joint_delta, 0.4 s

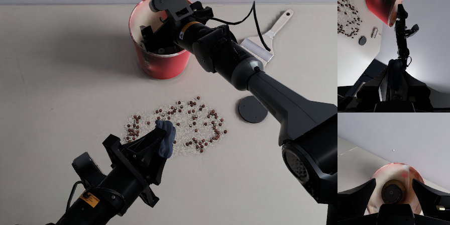R joints 31 119 -91 -1 11 0, 509 8 184, 71 43 -57, 52 -85 1, 94. L joints -81 73 -25 -60 -54 -79, 193 10 280, 79 -60 -11, 36 32 87, 25. Camera -2 -8 850, 40 1 -92, 0 -100 -1

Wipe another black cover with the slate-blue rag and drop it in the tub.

R496496501499501509501 L502503503487502503475
